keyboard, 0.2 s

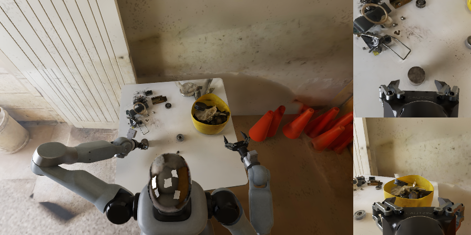R 297 1107 588, -25 27 93, 96 -2 26, 101. L -249 1269 606, 19 87 46, 93 0 -37, 86. Camera 1328, -2 84 53, 100 2 0

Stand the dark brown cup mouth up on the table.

L> d4 f17 w9 x1
